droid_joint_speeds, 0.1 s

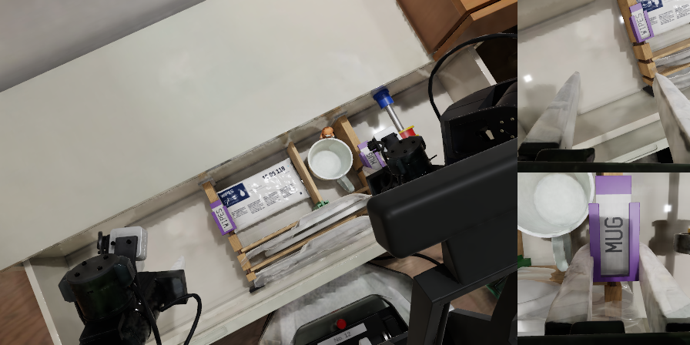R joints 27 136 -33 -75 -23 6, 312 -176 -84, 48 3 -87, 6 -100 1, 34. L joints -6 79 -20 -32 -8 10, 292 271 104, 39 -23 -89, -31 -94 11, 59. Camera 251 119 762, 17 -7 -98, -40 -92 0

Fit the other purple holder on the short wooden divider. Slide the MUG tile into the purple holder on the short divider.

[0.00, 0.00, 0.00, -0.01, 0.00, 0.00, 1.00, 0.24, -0.07, 0.00, 0.18, 0.21, -0.28, 0.39]
